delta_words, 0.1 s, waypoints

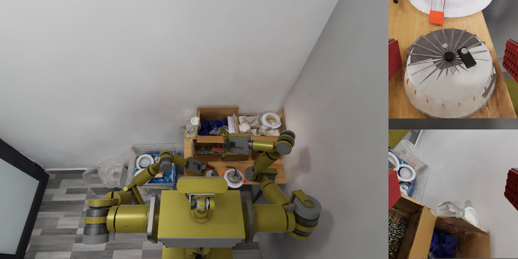R 92 924 562, -83 43 36, -13 -77 63, 81. L 122 1232 503, 79 61 -7, -9 0 -100, 81. Camera 1258, 0 83 56, 100 0 0

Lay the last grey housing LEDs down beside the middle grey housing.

R tipaway 0 open 2 L left 24 up 34 away 2 tipaway 1 open 2
